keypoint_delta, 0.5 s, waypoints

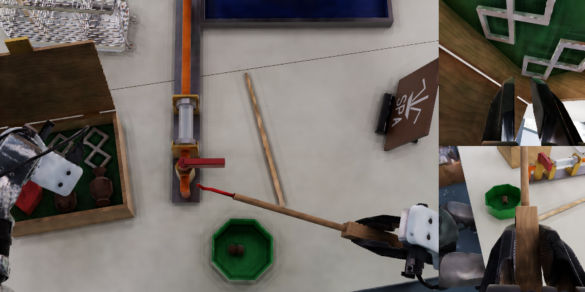R 192 801 146, -88 41 22, 24 -1 97, 20. L -293 854 292, -22 88 42, -55 24 -80, 15. Camera 930, 0 95 32, 100 0 0

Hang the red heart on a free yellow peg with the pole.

R500500500505500520495500481 L493521510497502493503501501
